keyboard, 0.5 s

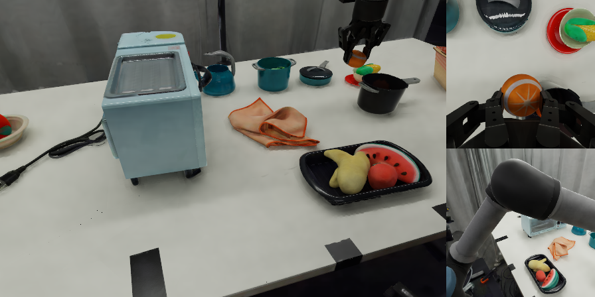R 369 292 793, 3 99 10, 99 -4 16, 42. Camera 434, -2 61 79, 100 4 0

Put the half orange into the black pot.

> d60 f1 s26 k4 e5 j1 x40
